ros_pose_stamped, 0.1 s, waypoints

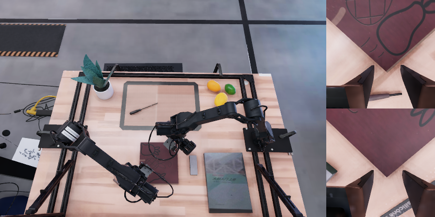R -25 -54 23, -6 6 -100, 69 72 0, 43. L -216 113 23, 7 -6 -100, -69 -72 0, 41. Camera -311 10 1001, 43 0 -90, 2 -100 1
right_pose: {position: {x: -0.0253, y: -0.0541, z: 0.0232}, orientation: {x: -0.372, y: -0.927, z: -0.018, w: 0.041}}
right_gripper: {position: 0.0433}
left_pose: {position: {x: -0.2162, y: 0.1133, z: 0.0228}, orientation: {x: 0.927, y: -0.373, z: 0.042, w: 0.015}}
left_gripper: {position: 0.0414}

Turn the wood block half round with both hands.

right_pose: {position: {x: -0.0268, y: -0.0533, z: 0.0160}, orientation: {x: -0.370, y: -0.928, z: -0.018, w: 0.040}}
right_gripper: {position: 0.0427}
left_pose: {position: {x: -0.2152, y: 0.1118, z: 0.0158}, orientation: {x: 0.928, y: -0.370, z: 0.040, w: 0.015}}
left_gripper: {position: 0.0403}
